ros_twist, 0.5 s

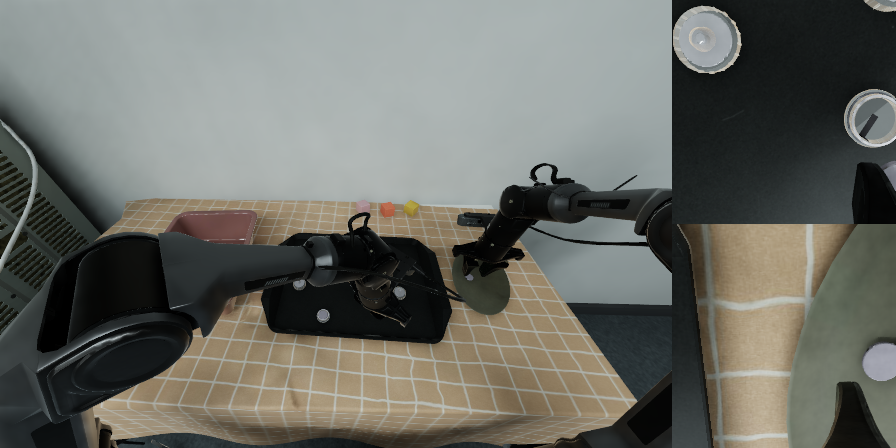R 354 -332 45, 6 -1 -100, -9 -100 0, 35. L 254 -77 56, 17 -18 -97, -71 -70 1, 19. Camera -2 13 534, 73 -1 -68, -1 -100 0

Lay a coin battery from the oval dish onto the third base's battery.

right_twist: {linear: {x: 0.013, y: -0.005, z: -0.033}, angular: {x: 0.00, y: 0.00, z: 0.00}}
right_gripper: {position: 0.035}
left_twist: {linear: {x: 0.020, y: -0.023, z: -0.039}, angular: {x: 0.00, y: 0.00, z: 0.00}}
left_gripper: {position: 0.012}
